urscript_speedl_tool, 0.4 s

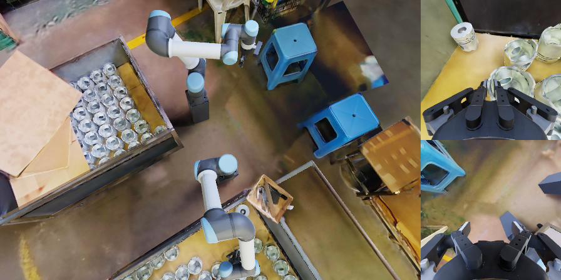R 209 1320 860, -2 100 -2, -37 -2 -93, 85. L 177 1694 -345, 29 78 56, 77 16 -62, 12. Camera 1809, 0 97 25, 100 0 0

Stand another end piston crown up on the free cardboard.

speedl(in_tool([0.000, 0.000, 0.000, 0.00, 0.00, 0.00]), a=5) # right
rq_move(0) # right
speedl(in_tool([-0.027, -0.100, -0.013, 0.36, -0.43, 0.90]), a=5) # left
rq_move(255) # left
